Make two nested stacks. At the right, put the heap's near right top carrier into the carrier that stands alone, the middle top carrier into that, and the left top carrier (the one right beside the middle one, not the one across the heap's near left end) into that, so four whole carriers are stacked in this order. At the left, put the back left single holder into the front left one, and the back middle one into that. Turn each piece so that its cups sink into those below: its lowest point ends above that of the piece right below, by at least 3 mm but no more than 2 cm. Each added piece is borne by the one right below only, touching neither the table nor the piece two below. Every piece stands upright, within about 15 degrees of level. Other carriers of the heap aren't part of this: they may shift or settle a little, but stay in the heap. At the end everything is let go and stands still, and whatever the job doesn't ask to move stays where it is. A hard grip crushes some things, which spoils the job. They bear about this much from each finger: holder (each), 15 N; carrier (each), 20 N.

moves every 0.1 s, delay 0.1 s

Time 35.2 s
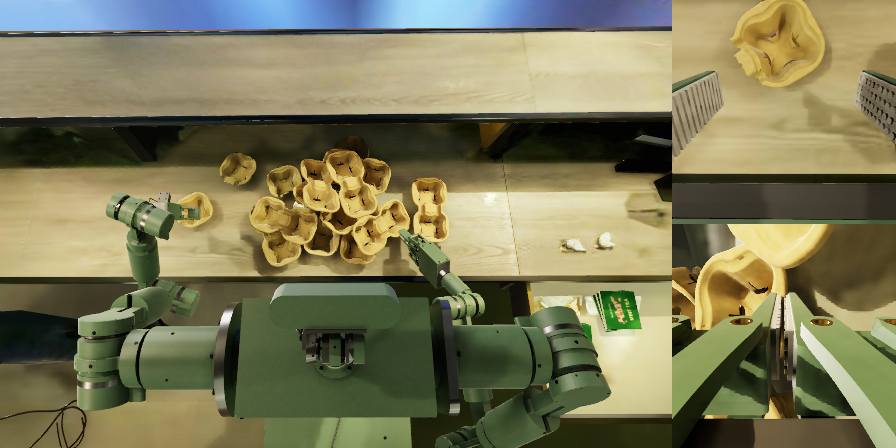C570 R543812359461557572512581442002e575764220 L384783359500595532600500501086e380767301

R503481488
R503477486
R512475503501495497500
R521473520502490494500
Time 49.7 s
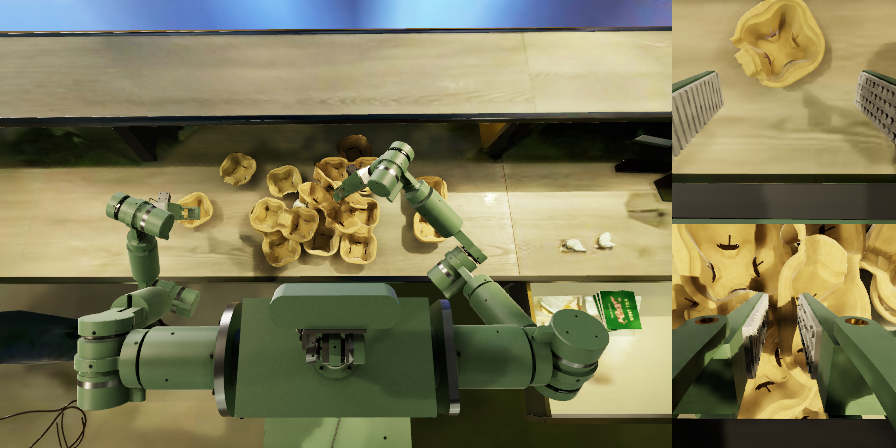C570 R495788378462592511581527552021e573747322 L384783359500595532600500501086e380767301

hold
R500500500500500500484
R500500500500500500484
R500500500500500500491
R500500500500500500505
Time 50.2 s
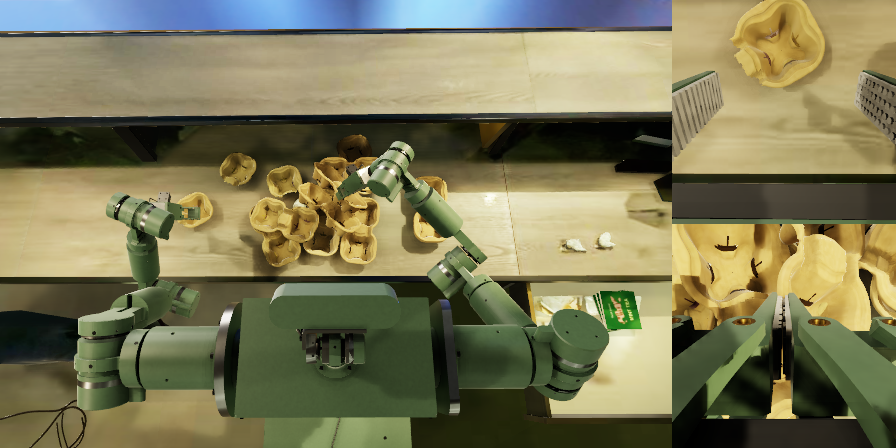C570 R495788378462592511581527552001e573747322 L384783359500595532600500501086e380767301

hold
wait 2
R501493497
R501486495
R501479493
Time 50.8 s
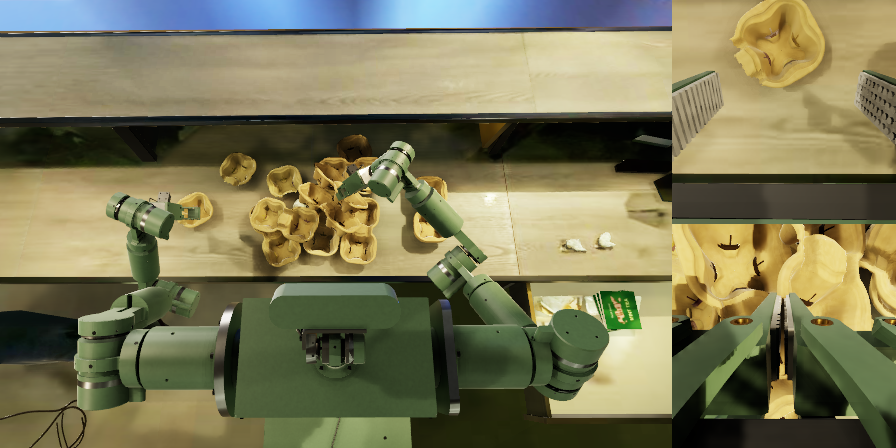C570 R495786378462592511581527552002e573747322 L384783359500595532600500501086e380767301

R502474491
R507480494503504495500
R512487498506507490500
R513489498507507488500
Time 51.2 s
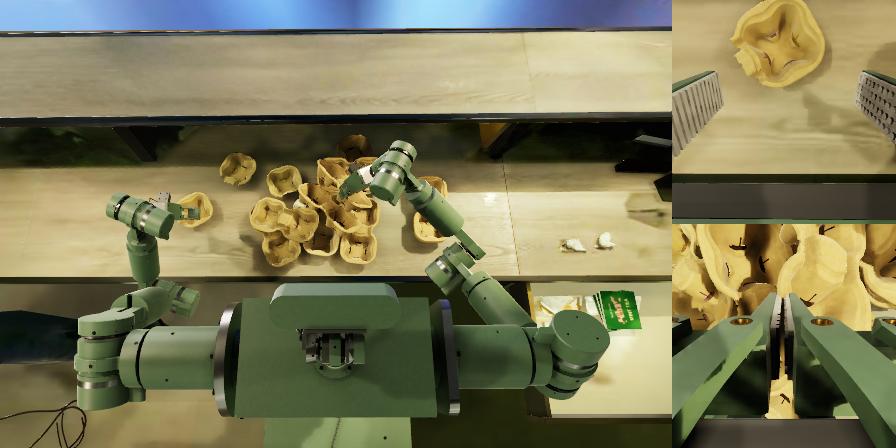C570 R498778375468593516584521550002e571744324 L384783359500595532600500501086e380767301

R514489497507508488500
R513489497508508488500
R513489497507507488500
R513489497507507488500
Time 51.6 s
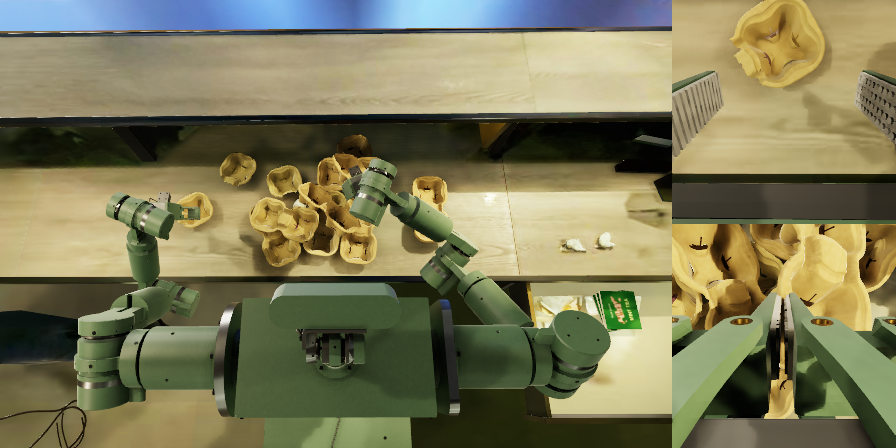C570 R505774374488595529592500540002e565740324 L384783359500595532600500501086e380767301

R513489498507508488500
R514489498507508488500
R514488497507508488500
R507493498504504494500
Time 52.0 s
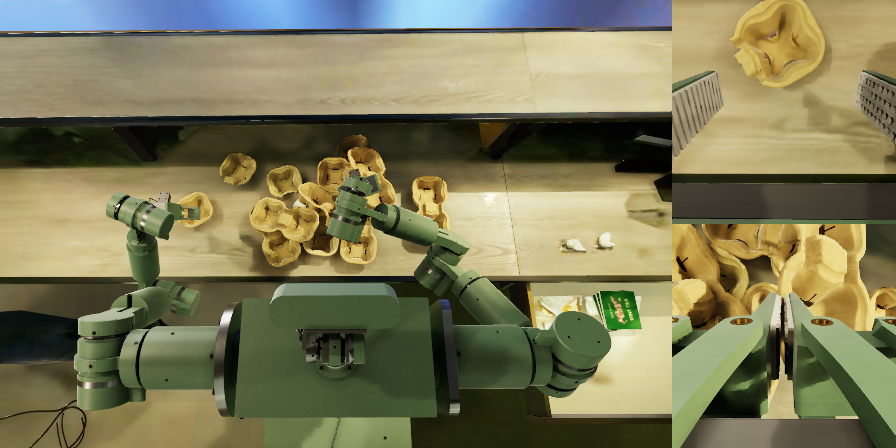C570 R511769373509592539594479527002e559736323 L384783359500595532600500501086e380767301

hold
hold
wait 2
R506505502501501499500e502505498
R523517504503505496500e508517494
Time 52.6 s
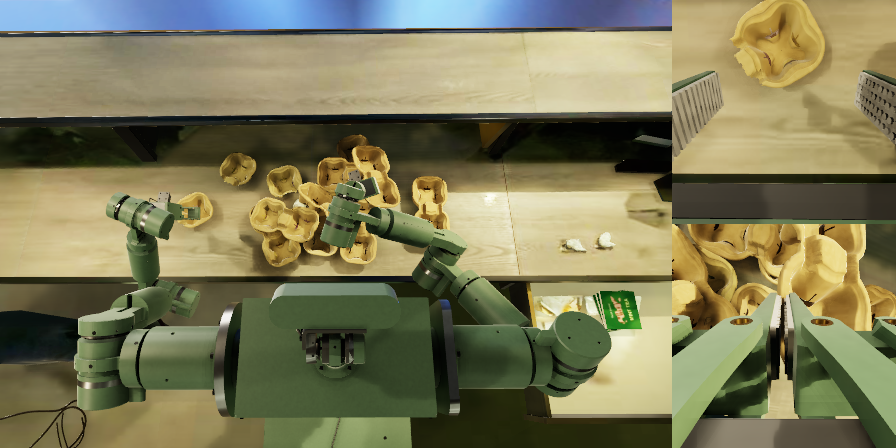C570 R512768372513590541594475525002e558735323 L384783359500595532600500501086e380767301

R543531504505508492500e516531487
R557540499506510489500e522542479
R563544489506509487500e526546472
R561542480506508486500e527545467
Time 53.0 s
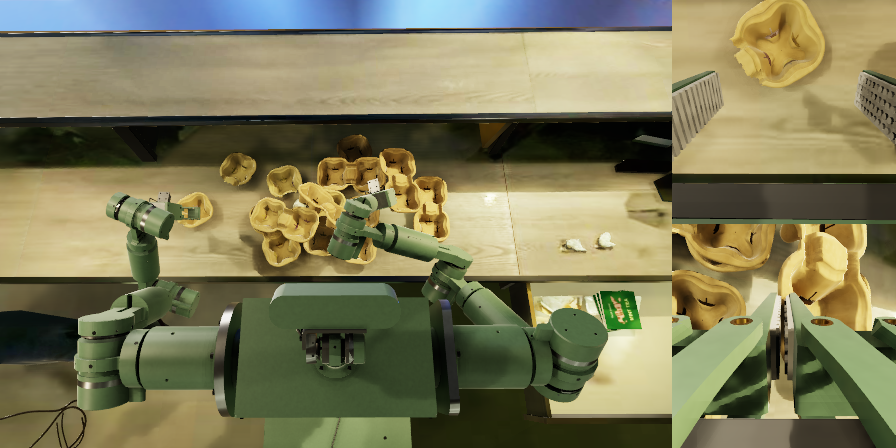C570 R532781374530583546592461510002e565749316 L384783359500595532600500501086e380767301

R553536474505506487500e525539465
R540527474504504490500e521530468
R524516482502502494500e514518479
R509506493e506507492
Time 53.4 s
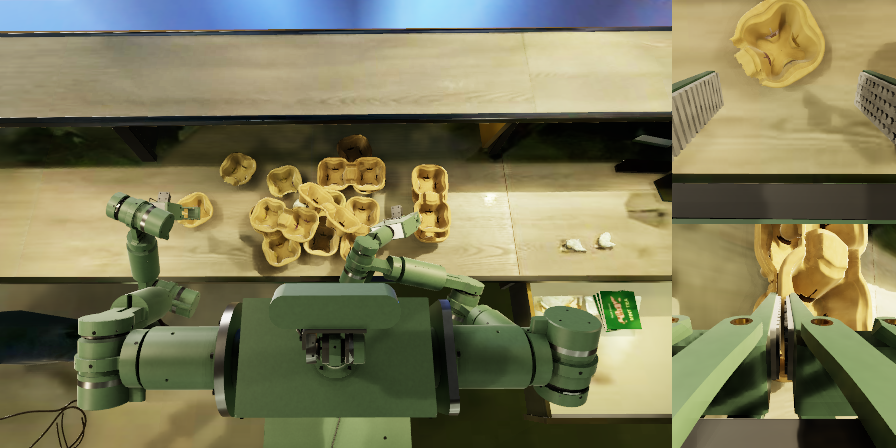C570 R552794365547573549584446499002e575764304 L384783359500595532600500501086e380767301

R502501499
hold
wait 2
R500507499e502503497
R500521497499500501500e506506492
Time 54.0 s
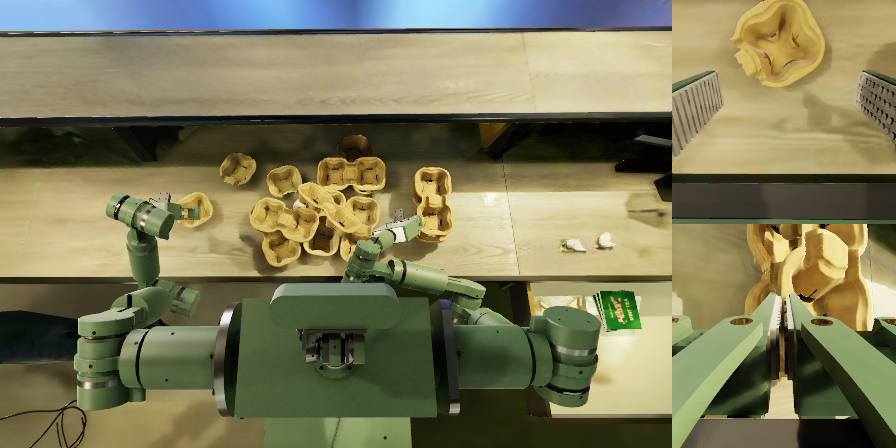C570 R554796364548573549584445499002e576765302 L384783359500595532600500501086e380767301

R500524497e506507491
R501512498e503503495
R501503499
hold
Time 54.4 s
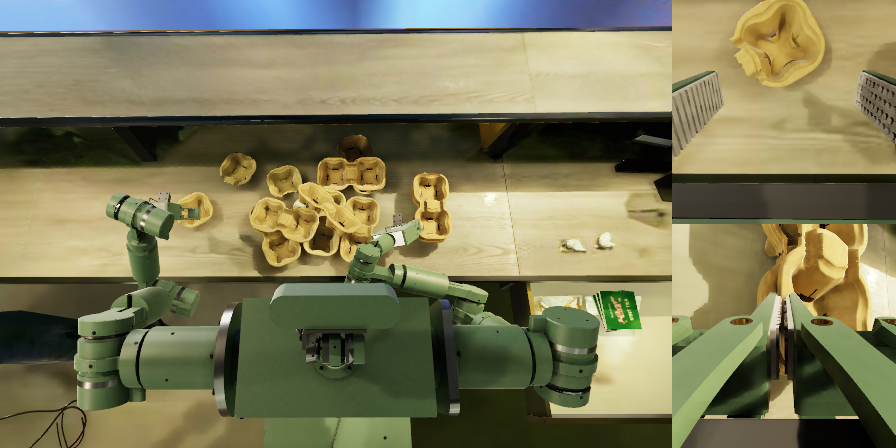C570 R554802363547573549584446500002e578767299 L384783359500595532600500501086e380767301

hold
hold
R500498499500501501520
R501497499500501501520
R499494497500500500515
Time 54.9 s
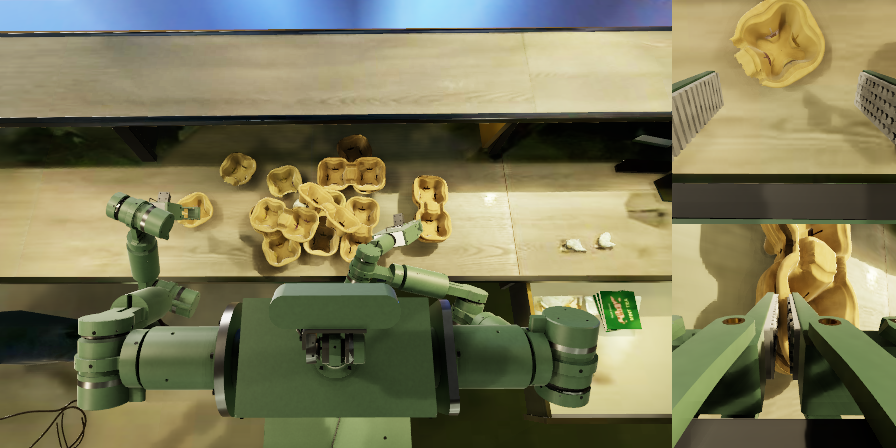C570 R554802363547574548585447499012e577767299 L384783359500595532600500501086e380767301

R498491495
R492485492
R488481489
R492478499
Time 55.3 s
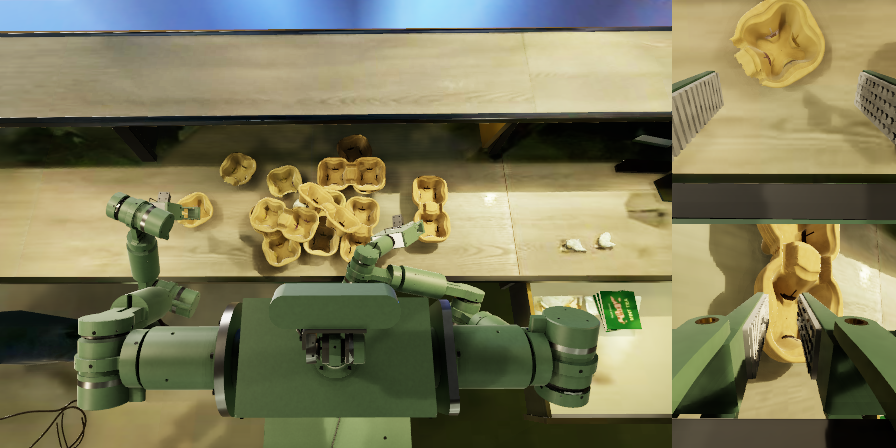C570 R553798360548574548584446499021e575766299 L384783359500595532600500501086e380767301

R497475510
R499474514
R500474514
R500484508
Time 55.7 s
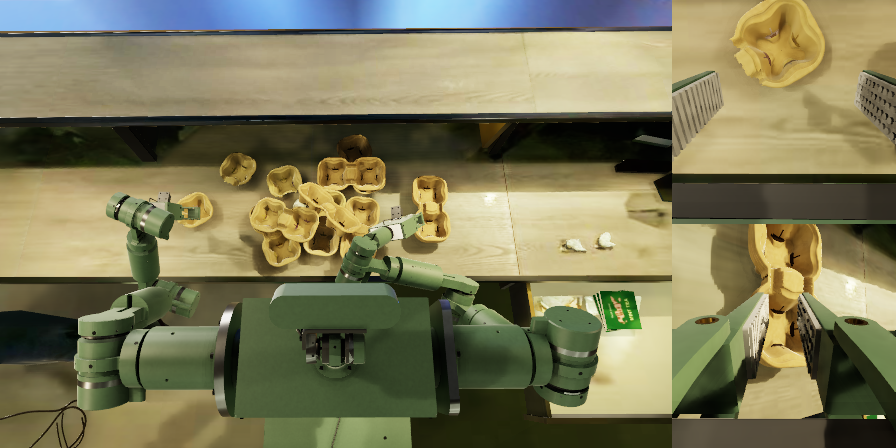C570 R551786363547574548584446499021e571762304 L384783359500595532600500501086e380767301

R499496502
hold
hold
L500500500499498494460
L501500500498496488460
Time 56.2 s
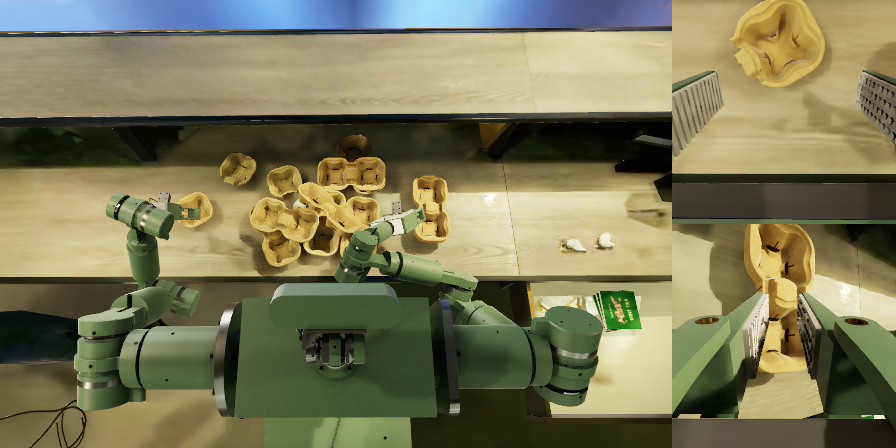C570 R551784364547574548584446499021e570760306 L384783359501595532600498502082e380767301

L501500500498495487460
L501499500498494487464
L501499500498495486483
L501499501498495486495
